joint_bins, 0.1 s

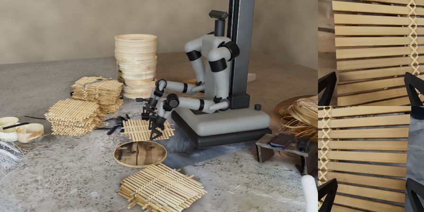R joints 27 2 -1 -129 11 75 4, 446 -139 112, 48 18 -86, -4 -97 -23, 90. L joints 17 9 -7 -121 14 74 -2, 474 106 117, 44 -28 -85, -16 -96 23, 90. Torso joints 11. Base. Camera 902 1762 908, -26 -90 -34, -96 28 0

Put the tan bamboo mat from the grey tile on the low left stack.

128 128 128 128 128 128 128 253 128 128 128 128 128 128 128 253 128 131 129 130
